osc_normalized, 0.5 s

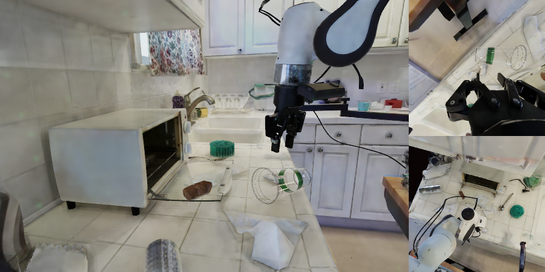R 429 -79 114, 8 -7 -99, 58 82 -1, 56. Camera 420 588 301, 32 -92 -23, -95 -32 -3

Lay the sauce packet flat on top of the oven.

[0.044, -0.048, -0.150, -0.004, -0.014, -0.119, -0.26]
